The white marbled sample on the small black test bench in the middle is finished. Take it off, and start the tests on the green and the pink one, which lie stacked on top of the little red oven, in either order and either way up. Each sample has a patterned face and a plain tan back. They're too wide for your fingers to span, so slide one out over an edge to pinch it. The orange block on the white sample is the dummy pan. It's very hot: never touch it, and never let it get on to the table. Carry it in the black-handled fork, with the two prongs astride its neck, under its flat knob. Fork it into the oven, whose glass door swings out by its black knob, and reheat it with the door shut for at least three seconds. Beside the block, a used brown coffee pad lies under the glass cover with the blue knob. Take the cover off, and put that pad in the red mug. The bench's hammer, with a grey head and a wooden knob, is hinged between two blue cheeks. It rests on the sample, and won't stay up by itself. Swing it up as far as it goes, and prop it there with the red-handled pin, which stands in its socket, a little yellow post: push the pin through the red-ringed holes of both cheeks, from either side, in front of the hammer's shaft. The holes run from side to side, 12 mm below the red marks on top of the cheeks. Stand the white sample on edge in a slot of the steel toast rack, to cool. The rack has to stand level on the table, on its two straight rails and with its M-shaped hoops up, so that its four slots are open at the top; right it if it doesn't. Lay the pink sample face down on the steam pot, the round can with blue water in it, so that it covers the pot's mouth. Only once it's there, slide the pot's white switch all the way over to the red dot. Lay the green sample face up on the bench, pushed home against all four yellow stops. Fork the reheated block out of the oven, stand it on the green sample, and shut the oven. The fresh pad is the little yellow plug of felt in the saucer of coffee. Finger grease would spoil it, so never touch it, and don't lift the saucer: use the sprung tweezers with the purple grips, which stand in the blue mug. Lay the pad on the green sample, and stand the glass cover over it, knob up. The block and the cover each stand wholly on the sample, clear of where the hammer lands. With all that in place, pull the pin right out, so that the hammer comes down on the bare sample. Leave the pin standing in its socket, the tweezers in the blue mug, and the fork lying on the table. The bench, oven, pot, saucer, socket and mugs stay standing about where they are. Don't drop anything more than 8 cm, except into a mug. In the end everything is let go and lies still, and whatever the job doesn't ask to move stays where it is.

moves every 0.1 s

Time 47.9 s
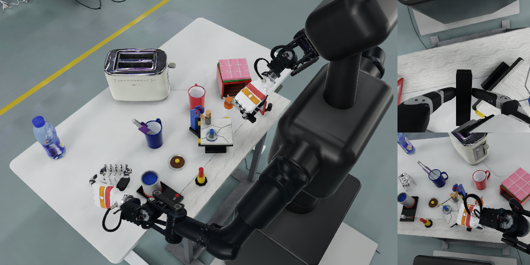C554 R553747448501600491422495437017e632676495 L428752389498541591400500498089e520723322

hold
hold
R499511510499508500490
R498522520499516500490
R499528524500519499490
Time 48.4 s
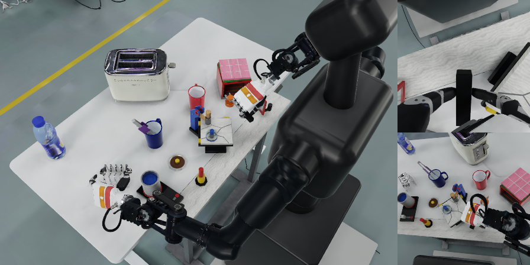C554 R552752453499600491414494450017e633679495 L428752389498541591400500498089e520723322

R499528523500518499490
R498527522499518500490
R498527522499519500490
R499525524499517499490
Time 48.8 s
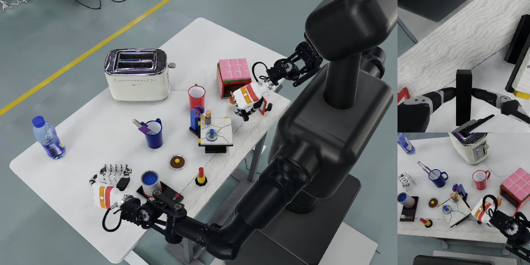C554 R551763463497600491403495474017e634685493 L428752389498541591400500498089e520723322

R498523526499515499490
R498513517500509500490
R498505518
R495501528
